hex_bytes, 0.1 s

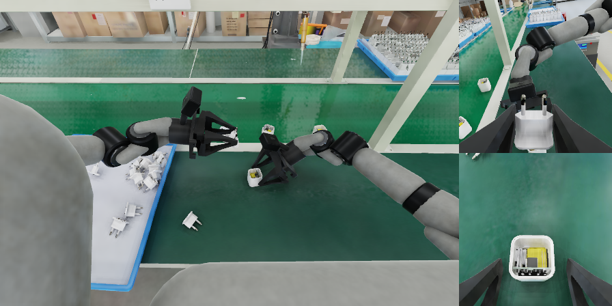R 80 510 402, -77 62 -17, -22 0 98, 60. L 4 341 378, 99 14 2, 0 13 -99, 33. Base. Camera 539, -1 72 69, 100 1 0

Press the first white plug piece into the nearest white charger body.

7F680082880080080053B800800800800800800FFF800800800
